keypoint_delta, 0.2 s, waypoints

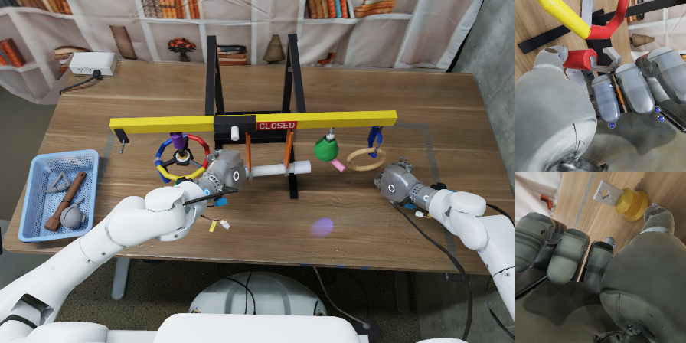R 407 961 532, 42 52 75, 87 0 -49, 55, tips -62 -128 238, -59 -193 236, -27 -142 137, -6 -144 132, 16 -145 128. L -98 825 463, -43 69 58, 76 -8 65, 20, tips -46 154 225, -46 184 226, -21 153 128, -1 156 123, 20 157 118. Camera 1015, 0 87 50, 100 0 0

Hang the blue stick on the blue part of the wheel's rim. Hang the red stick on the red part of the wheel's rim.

R502504508497501502505500497t500499500i500501500 L500500500486501488515498513t500500500m500500500l500500500
